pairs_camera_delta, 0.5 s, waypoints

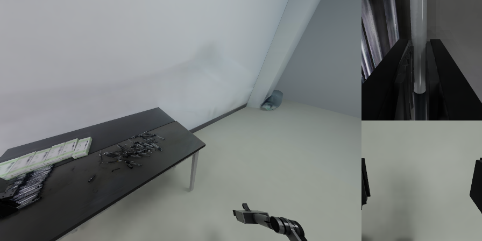R 395 607 663, -2 58 81, 100 2 1, 72. L -712 373 425, 0 82 57, 58 46 -67, 8. Base. Camera 588, -1 -82 -57

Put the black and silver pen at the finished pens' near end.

R: position x=+0 y=+0 z=+0 rotation rx=-0.1 ry=+0.0 rz=+0.0 | L: position x=-10 y=+30 z=+13 rotation rx=+0.0 ry=-0.7 rz=-0.6 grip=+12
